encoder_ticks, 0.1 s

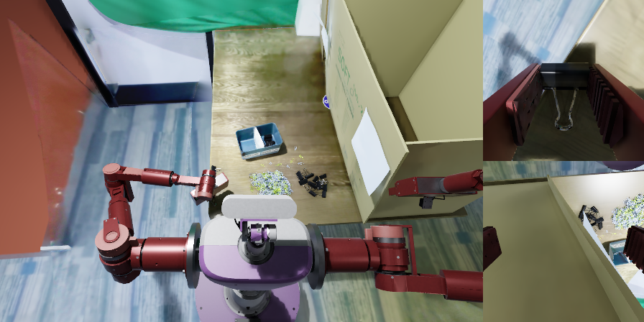R joints 109 22 -45 -115 136 114 -135, 186 -472 443, 31 5 -95, -2 100 5, 92. L joints 21 68 2 -120 -63 97 -133, 345 180 19, 12 8 -99, 58 -81 0, 31. Camera -181 38 1262, 50 0 -87, 0 -100 0
3284,2295,1535,735,3591,3343,516,92,2285,2817,2066,684,1336,3151,538,31

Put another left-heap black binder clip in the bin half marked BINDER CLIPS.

3284,2295,1535,735,3591,3343,516,92,2283,2818,2061,682,1331,3155,537,17
